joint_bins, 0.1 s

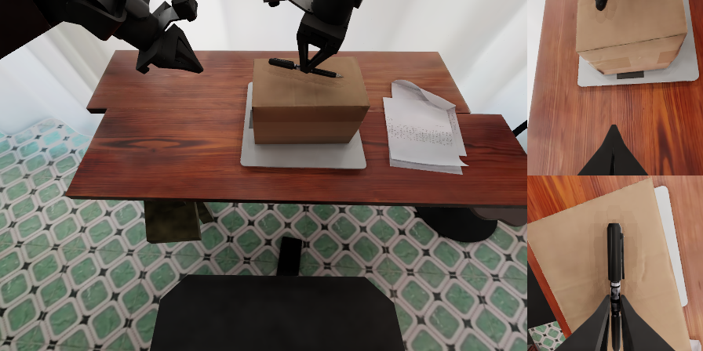R joints -94 25 101 -84 -93 14 68, 606 -48 165, 7 21 -97, 95 -31 0, 10. L joints 74 -45 -73 80 56 -56 -38, 615 158 153, 20 -58 -79, -96 2 -26, 0. Torso joints 240. Base. Camera 220 22 432, 50 2 -87, 1 -100 -1

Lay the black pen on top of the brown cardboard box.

129 128 129 128 129 127 127 0 128 128 128 128 128 128 128 0 128 128 128 128
